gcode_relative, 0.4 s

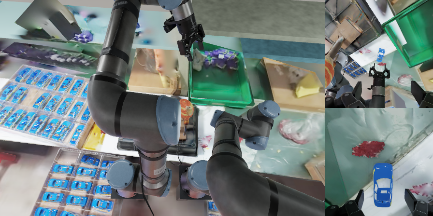R 262 -375 75, 16 14 -98, -66 75 0, 75. L 453 -147 424, -30 -40 -87, 79 -62 1, 88. Camera -136 -4 966, 51 0 -86, 1 -100 0

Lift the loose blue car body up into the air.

T1 G91 G1 X-0.3 Y0.3 Z-20.9 A0.0 B0.0 C0.0 S75.6
